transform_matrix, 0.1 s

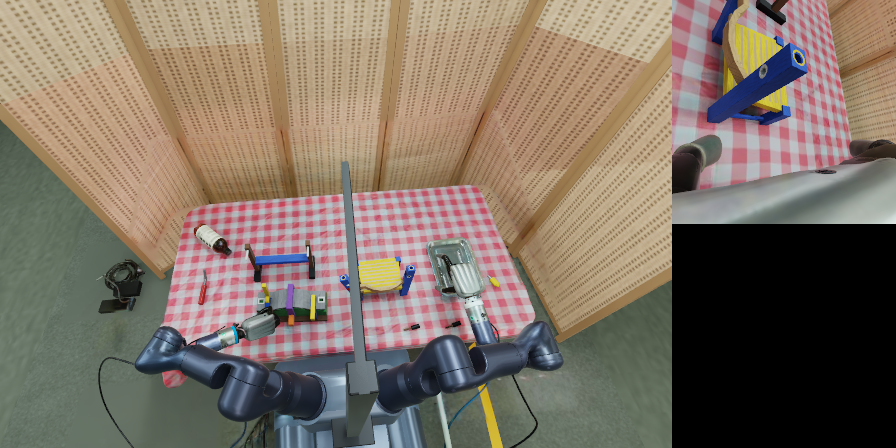R 357 -337 209, 54 64 -55, 74 -5 67, 96, tips -15 68 141, -24 151 148, -30 76 98, -43 78 82, -58 81 72. L 304 265 80, 65 -4 -76, -5 -100 0, 34, tips -3 90 120, 15 117 148, 17 78 90, 32 83 76, 51 85 69. Camera -151 23 1282, 56 -2 -83, -7 -100 -2
right matrix: -0.401 0.741 0.539 0.357 0.768 -0.049 0.638 -0.337 0.499 0.670 -0.550 0.209; gripper: 0.096; thumb: -0.015 0.068 0.141; index: -0.024 0.151 0.148; middle: -0.030 0.076 0.098; ring: -0.043 0.078 0.082; little: -0.058 0.081 0.072
left matrix: 0.759 -0.053 0.649 0.304 -0.039 -0.999 -0.036 0.265 0.650 0.002 -0.760 0.080; gripper: 0.034; thumb: -0.003 0.090 0.120; index: 0.015 0.117 0.148; middle: 0.017 0.078 0.090; ring: 0.032 0.083 0.076; little: 0.051 0.085 0.069

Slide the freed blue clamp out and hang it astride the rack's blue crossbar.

left matrix: 0.756 -0.053 0.652 0.313 -0.038 -0.999 -0.037 0.263 0.653 0.003 -0.757 0.071; gripper: 0.035; thumb: -0.003 0.090 0.119
